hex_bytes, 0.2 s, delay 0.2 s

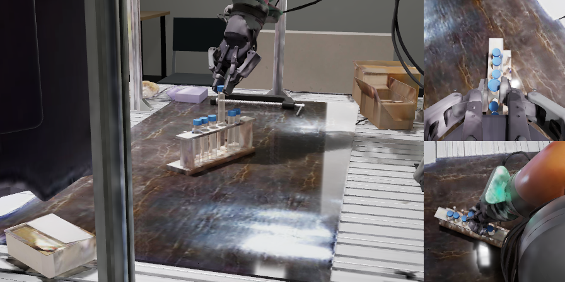R 25 261 1348, -33 85 -42, -77 2 64, 18. Camera 434, 0 28 96, 100 0 0

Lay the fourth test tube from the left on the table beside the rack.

8417BF77A7FF803808FFF
